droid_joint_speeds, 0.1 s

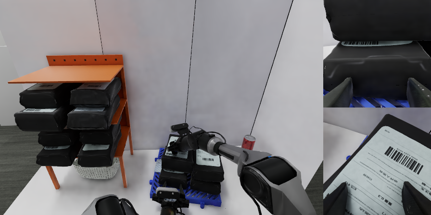R joints 22 115 -90 -5 23 4, 521 -107 166, 67 25 -70, 35 -94 0, 55. L joints -58 142 -74 -54 -67 24, 389 -77 58, 97 -22 -14, -22 -97 -3, 58. Camera -90 -22 683, 89 -2 -45, -3 -100 -1

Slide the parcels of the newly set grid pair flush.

[0.09, -0.18, 0.29, -0.04, -0.15, 0.04, 0.45, 0.00, 0.00, 0.00, 0.00, 0.00, 0.00, 0.42]
